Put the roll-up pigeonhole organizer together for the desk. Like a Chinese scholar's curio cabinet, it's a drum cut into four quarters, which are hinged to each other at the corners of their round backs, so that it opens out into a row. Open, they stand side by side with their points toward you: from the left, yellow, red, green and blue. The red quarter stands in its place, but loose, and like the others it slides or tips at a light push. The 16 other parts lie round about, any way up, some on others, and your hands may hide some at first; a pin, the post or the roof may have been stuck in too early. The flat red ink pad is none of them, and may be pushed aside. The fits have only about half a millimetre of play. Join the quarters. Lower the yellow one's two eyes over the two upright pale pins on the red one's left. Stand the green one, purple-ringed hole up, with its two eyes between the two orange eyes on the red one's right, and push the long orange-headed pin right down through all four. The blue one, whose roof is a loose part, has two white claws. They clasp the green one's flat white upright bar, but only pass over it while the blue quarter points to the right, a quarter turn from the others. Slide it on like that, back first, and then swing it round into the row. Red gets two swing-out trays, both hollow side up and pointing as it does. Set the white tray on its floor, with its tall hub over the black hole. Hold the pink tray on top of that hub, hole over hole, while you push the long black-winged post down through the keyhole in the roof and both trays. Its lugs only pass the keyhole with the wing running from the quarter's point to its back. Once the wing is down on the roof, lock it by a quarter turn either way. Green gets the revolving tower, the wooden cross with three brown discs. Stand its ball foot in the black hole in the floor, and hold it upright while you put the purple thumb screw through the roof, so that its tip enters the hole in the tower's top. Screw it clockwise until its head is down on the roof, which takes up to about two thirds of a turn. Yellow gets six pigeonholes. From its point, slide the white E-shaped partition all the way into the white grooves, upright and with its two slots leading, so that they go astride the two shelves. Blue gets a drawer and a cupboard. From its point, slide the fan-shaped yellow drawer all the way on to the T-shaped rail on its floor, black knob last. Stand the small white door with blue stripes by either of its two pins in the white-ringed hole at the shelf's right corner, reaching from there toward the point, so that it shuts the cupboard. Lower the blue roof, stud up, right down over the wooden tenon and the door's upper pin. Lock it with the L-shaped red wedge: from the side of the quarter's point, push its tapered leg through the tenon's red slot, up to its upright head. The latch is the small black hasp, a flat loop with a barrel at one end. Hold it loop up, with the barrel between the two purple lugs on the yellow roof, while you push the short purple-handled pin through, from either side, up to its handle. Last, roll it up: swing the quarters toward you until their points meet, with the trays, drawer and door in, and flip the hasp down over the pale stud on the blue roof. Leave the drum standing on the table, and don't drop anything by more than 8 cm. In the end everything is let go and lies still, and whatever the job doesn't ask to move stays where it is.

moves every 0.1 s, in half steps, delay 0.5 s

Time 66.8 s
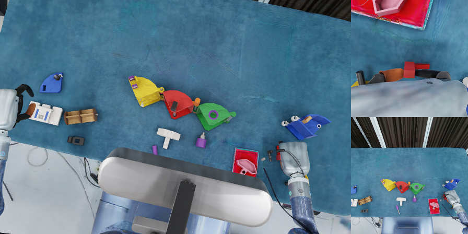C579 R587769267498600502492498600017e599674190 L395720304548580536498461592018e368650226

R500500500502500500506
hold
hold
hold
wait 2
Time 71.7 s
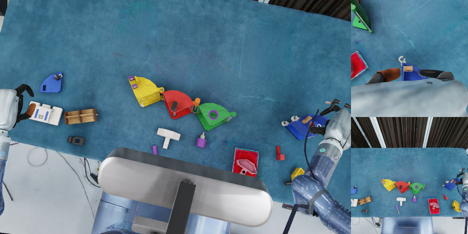C579 R600731293467587538573497569033e594645215 L395720304548580536498461592018e368650226

R498514502
R498514500
R498516500
R498516500
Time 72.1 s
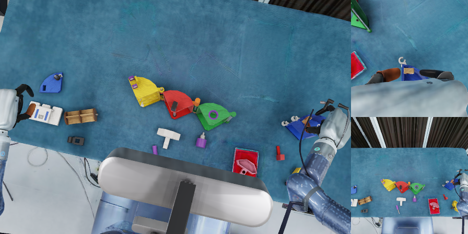C579 R599735294467587538573497569033e593649217 L395720304548580536498461592018e368650226

R500512500
R502506500
R500504498
R500504498
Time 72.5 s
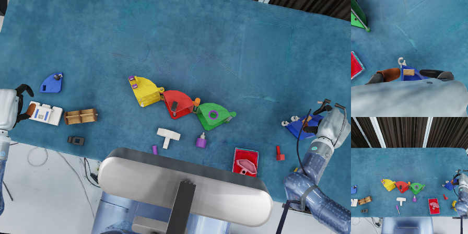C579 R599738295467587538572497569033e593651218 L395720304548580536498461592018e368650226

R500504498
R500504498
hold
hold
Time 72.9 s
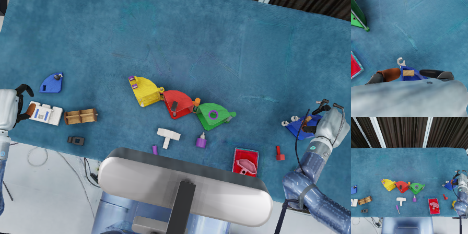C579 R599739295467587538573497569033e593653218 L395720304548580536498461592018e368650226

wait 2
R500500500500502500463
R500500500500502500463
R500500500500500500485
R498500500500500500484
R498500500500500500484
hold
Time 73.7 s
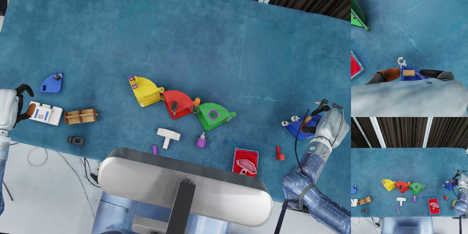C579 R599739295468587538573497569026e593653219 L395720304548580536498461592018e368650226

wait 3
R498490500
R498480500
R498472500502496500490
R497466503503492495490
R488472501503486493490
R484476500503480493490
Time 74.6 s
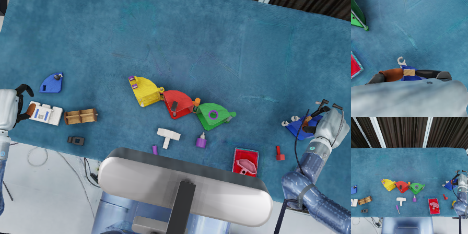C579 R599739295468587538573497568020e593653219 L395720304548580536498461592018e368650226

R472484496502470489490
R463490492501464487490
R447496492501452485490
R441496491502444483490
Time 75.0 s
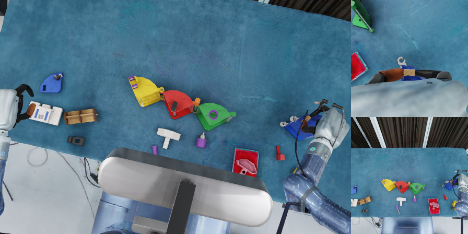C579 R595735294466587536569497572020e594649217 L395720304548580536498461592018e368650226

R439498491502442483490
R441500493501444485490
R443502503500446490490
R444502508499448494490
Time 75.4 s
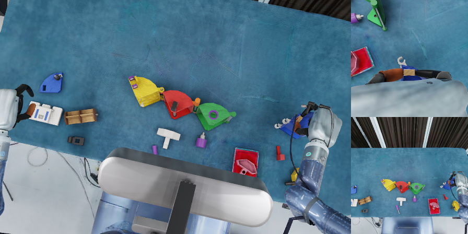C579 R588733293464589529551493586020e595647214 L395720304548580536498461592018e368650226

R446504516497450497490
R450506522496452499490
R449510528494454501490
R450516532492454502490
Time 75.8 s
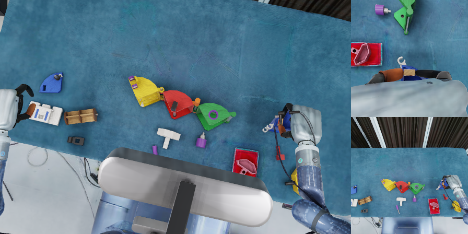C579 R574734292463592515514490599020e597646209 L395720304548580536498461592018e368650226

R455514537495456503490
R455514535495458503490
R463512525496466501490
R471508519497476503490
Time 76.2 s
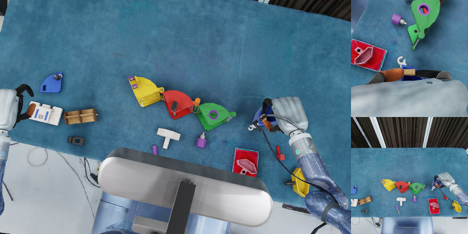C579 R561735296456590497479493597020e596648212 L395720304548580536498461592018e368650226

R488504509498488500490
R494500501
hold
R502498502
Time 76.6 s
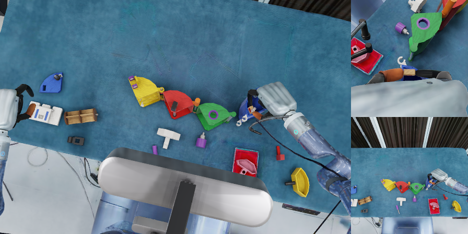C579 R554737303454587483459496591020e590651223 L395720304548580536498461592018e368650226

R504498501
R504496501
R504496501
hold
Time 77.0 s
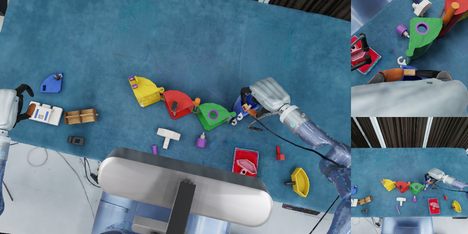C579 R551738304454586478452497587020e586654228 L395720304548580536498461592018e368650226

hold
hold
R497502503
R493506504
R490508502
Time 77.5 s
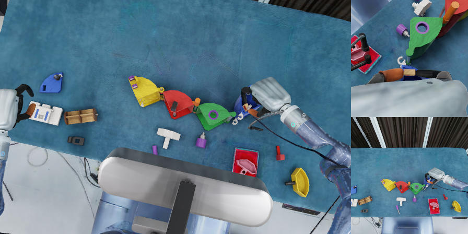C579 R552738304455587478452497587020e586653228 L395720304548580536498461592018e368650226

R488508503500502502490
R489504505
R488504503
R494502501
R494500499
R496500501
hold
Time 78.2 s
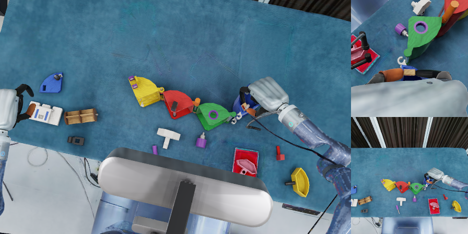C579 R550739305455587479452496588020e586654228 L395720304548580536498461592018e368650226

hold
R496500499
hold
hold
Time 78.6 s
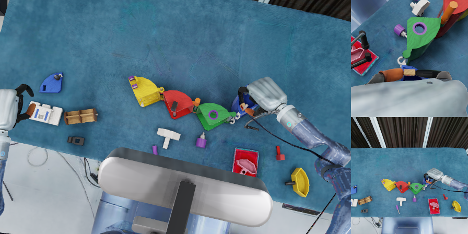C579 R550739305455587479452496588020e586654228 L395720304548580536498461592018e368650226

hold
hold
R498500500
R496500499
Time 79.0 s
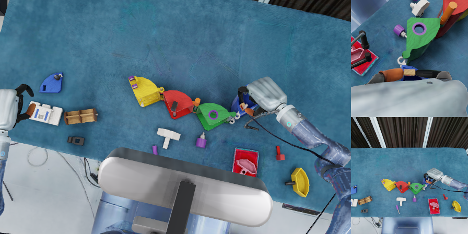C579 R549739305455587479452496588020e586654228 L395720304548580536498461592018e368650226

R492498500
R492498502
R493498504
R493498504
R492498502
R492500502
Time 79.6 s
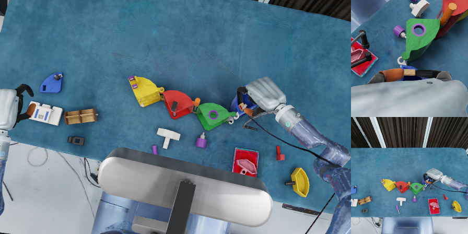C579 R548739305454586479452496588020e586654228 L395720304548580536498461592018e368650226

R492500502
R490500502
R492500502
hold
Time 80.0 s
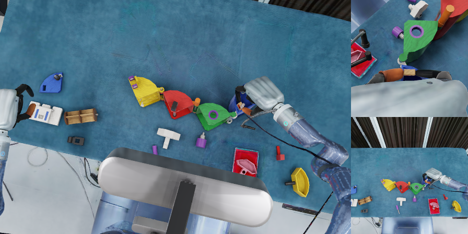C579 R547739305454586479452496588020e586654229 L395720304548580536498461592018e368650226

hold
hold
hold
R498502500
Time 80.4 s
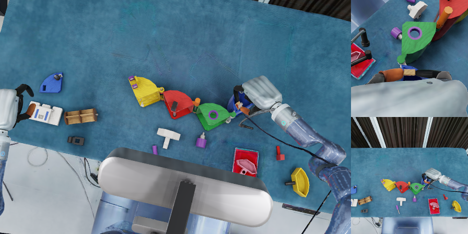C579 R546739306455587479452496588020e585654229 L395720304548580536498461592018e368650226

hold
hold
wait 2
R500500498500498502525
R500500498500498502525
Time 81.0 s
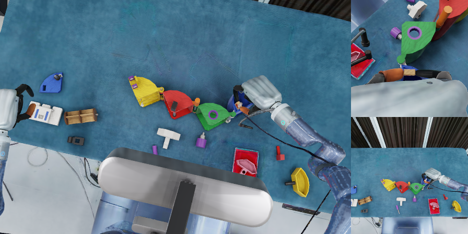C579 R546739306455587479452496588020e585654229 L395720304548580536498461592019e368650226

R500502500502500500517
R506506499500502498506
R506502499
R506502499
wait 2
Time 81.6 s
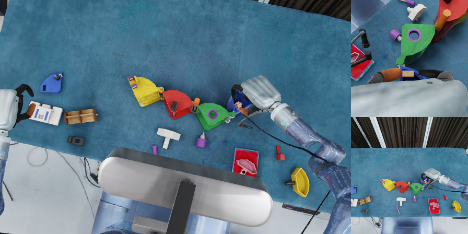C579 R545739306454586479451495587033e585655229 L395720304548580536498461592019e368650226

hold
hold
hold
R505482503500498498540
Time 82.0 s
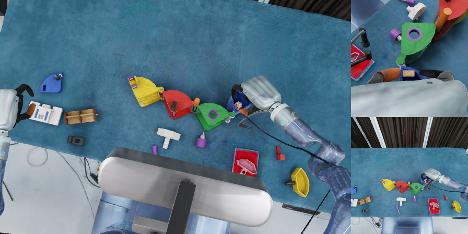C579 R545739306453586479452495588033e585655229 L395720304548580536498461592019e368650226

R509464504502498498540
R511458512505494493535
R509466514506492488519
R508478517506488482511
R505488515506486482505
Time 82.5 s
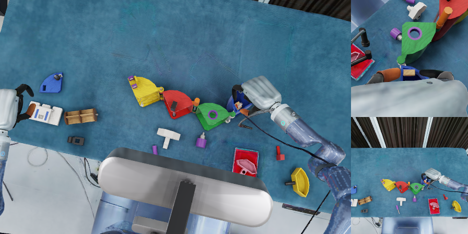C579 R546739306454586479452496588041e585654229 L395720304548580536498461592019e368650226

R504500518507484478500
R502506520509482475500
R501514524511476467500
R502520528513470458500
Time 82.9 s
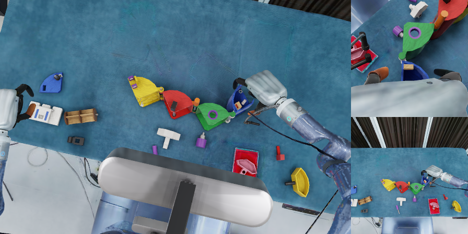C579 R548732308460589480449497586081e584648230 L395720304548580536498461592019e368650226

R499522531513470458500
R500524529514470460500
R501528524512474462500
R501530522511478467500
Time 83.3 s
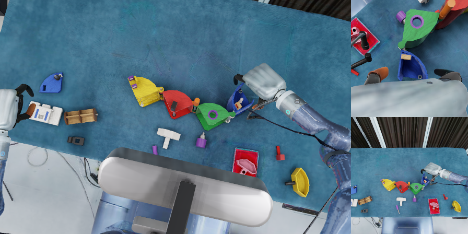C579 R551732313482597482437503578081e580647234 L395720304548580536498461592019e368650226

R498532519508482474500
R499534515506484480500
R498538509504490489500
R497542503501496494500
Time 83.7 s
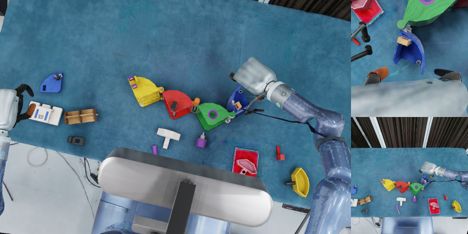C579 R552736318511599491426514566081e574647238 L395720304548580536498461592019e368650226

R497538497
R499530496
R503524493
R502520491
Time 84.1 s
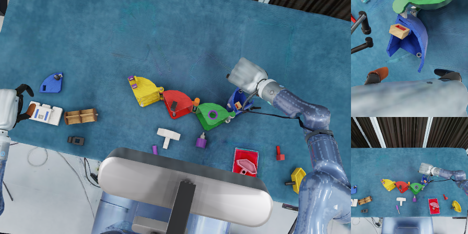C579 R553742322529596499422524558081e570651241 L395720304548580536498461592019e368650226

R505514487
R507508484
R504502491
hold
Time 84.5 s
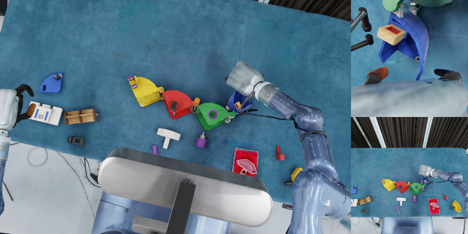C579 R553749322531595500422526557081e570656242 L395720304548580536498461592019e368650226

hold
hold
hold
hold
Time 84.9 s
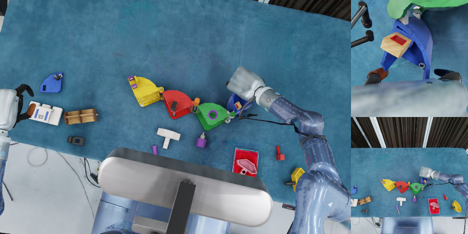C579 R555751319531595499422526556081e571657241 L395720304548580536498461592019e368650226

hold
R506500492
R513500485
R525502482498510509500
R529502485493522516500
R535504482490526521500
R534502480490524521500
R534504476490524519500
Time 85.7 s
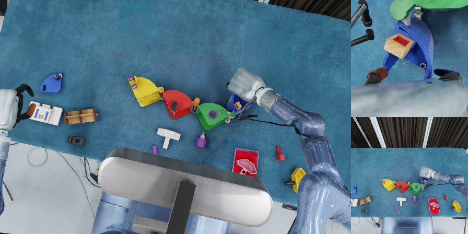C579 R556751317531595500421526556082e573657240 L395720304548580536498461592019e368650226

R529504475490524519500
R528504471488524519500
R527504467488524519500
R523504466490524521500
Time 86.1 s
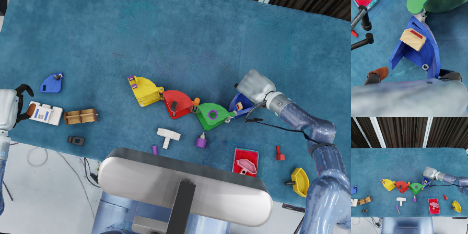C579 R560751315518598491428520566082e576657237 L395720304548580536498461592019e368650226

R521502465490524521500
R518502463490524521500
R514500464490524521500
R512500462488526521500
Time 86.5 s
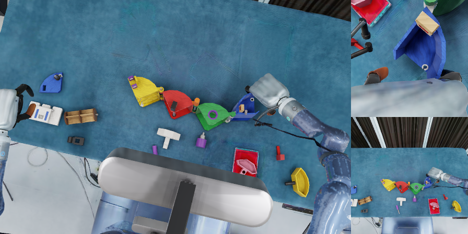C579 R566752309502598482438516577082e580657234 L395720304548580536498461592019e368650226

R510500461488526519500
R507500459490524519500
R505500460490524521500
R503500460490526521500
